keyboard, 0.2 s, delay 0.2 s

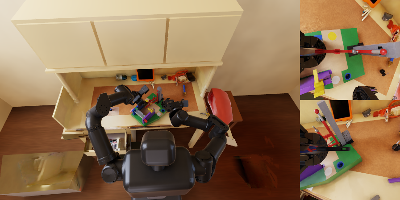R 93 1108 695, -32 77 55, 8 60 -80, 10. L -51 1143 724, 40 87 28, 58 0 -82, 7. Camera 1249, -1 83 55, 100 1 0

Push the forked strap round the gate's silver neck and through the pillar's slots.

R> a17 r10 w4 i8 q4 j3 x10 L> x7
